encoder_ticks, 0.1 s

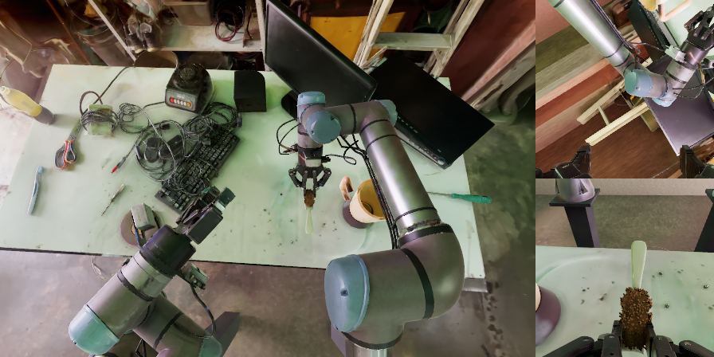R joints 102 -39 54 -61 -86 8, 556 -36 81, -68 -7 -73, -7 100 -4, 26. L joints 60 -111 141 -205 -94 -56, 454 168 453, 82 -57 -8, 26 49 -83, 87. Camera 321 58 948, 31 5 -95, 6 -100 -3
3207,1600,2658,1356,1070,2136,26,2728,786,3649,-283,973,1411,87

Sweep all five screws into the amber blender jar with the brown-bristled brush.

3184,1575,2695,1538,1184,2178,0,2728,786,3649,-283,973,1411,87
